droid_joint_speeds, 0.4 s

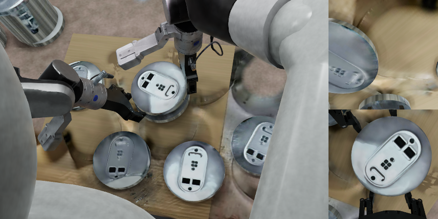R joints 91 10 -128 -61 41 16 51, 469 -36 56, -4 14 -99, 93 36 2, 60. L joints -77 41 112 -103 87 -33 -25, 392 83 48, 28 -29 -91, 74 68 1, 54. Camera 31 -196 869, 39 22 -89, 15 -97 -18

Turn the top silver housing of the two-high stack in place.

[-0.08, -0.17, 0.03, 0.31, -0.35, -0.43, 0.24, 0.20, 0.22, -0.04, -0.14, -0.17, -0.38, 0.33, -0.72, 0.29]
